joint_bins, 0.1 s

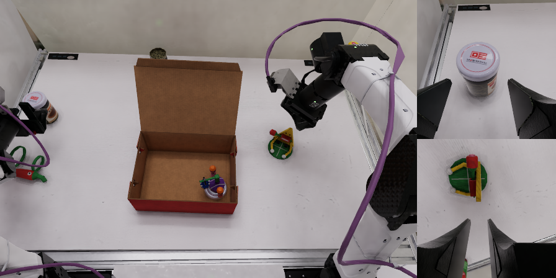R joints 3 110 99 -68 -13 -56, 391 -274 127, 17 23 -96, 87 -50 3, 24. L joints 32 108 43 54 33 5, 444 483 97, 99 -2 -15, -2 -100 0, 79. Camera -1 5 702, 51 -4 -86, -2 -100 4

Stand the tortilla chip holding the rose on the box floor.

128 128 128 128 128 128 70 128 128 128 128 128 128 229
